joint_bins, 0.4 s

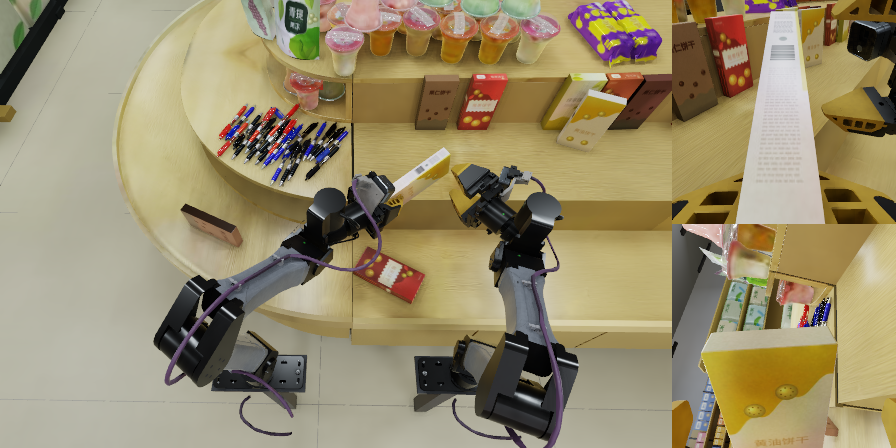R joints -18 62 34 25 -57 74, 333 -195 271, 79 62 -3, 12 -20 -97, 93. L joints -37 77 42 30 19 4, 310 -67 257, 57 -82 -9, -82 -57 -5, 19. Camera -162 34 944, 51 3 -86, 1 -100 -2

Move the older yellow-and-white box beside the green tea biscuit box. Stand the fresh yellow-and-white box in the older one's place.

127 129 128 130 128 129 255 128 128 128 128 129 128 0
